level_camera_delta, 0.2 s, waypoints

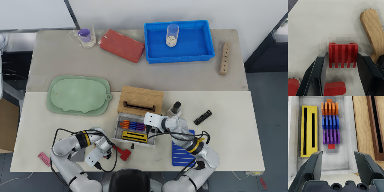R 22 951 228, -57 80 19, 23 -7 97, 43. L -195 1070 119, -13 98 -11, -71 -1 71, 35. Camera 1085, -1 94 35, 100 1 0

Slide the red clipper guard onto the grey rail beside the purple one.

R537493497506504509499 L501496499499500499465
